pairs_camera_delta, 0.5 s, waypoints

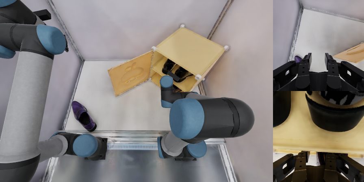R 255 -48 1002, 28 3 96, 76 61 -24, 30. L -377 -210 627, 5 19 98, 98 -20 -1, 30. Camera 960, -2 -50 -87

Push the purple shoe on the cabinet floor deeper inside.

R: position x=-26 y=+9 z=-105 rotation rx=+2.1 ry=+11.6 rz=-1.4 grip=-1 | L: position x=+0 y=+0 z=+0 grip=-1
